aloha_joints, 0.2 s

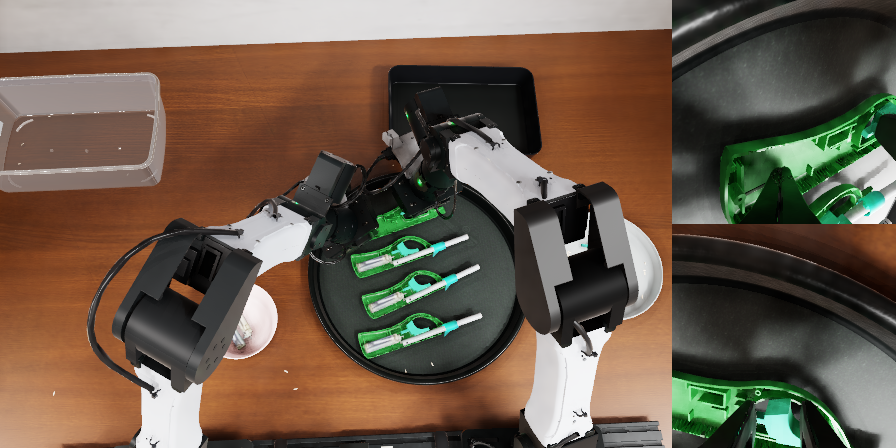R joints 16 122 85 -47 -8 -10, 397 -111 31, 7 17 -98, 44 -89 -12, 23. L joints -31 118 65 -7 22 -58, 356 -43 19, 19 -57 -80, 29 -75 60, 0. Camera 21 28 897, 37 -1 -93, -4 -100 0
[-0.547, 2.067, 1.137, -0.116, 0.384, -1.006, 0.00, 0.285, 2.126, 1.481, -0.815, -0.143, -0.173, 0.24]

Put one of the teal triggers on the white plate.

[-0.550, 2.069, 1.134, -0.123, 0.373, -1.010, 0.00, 0.284, 2.128, 1.481, -0.814, -0.146, -0.173, 0.05]
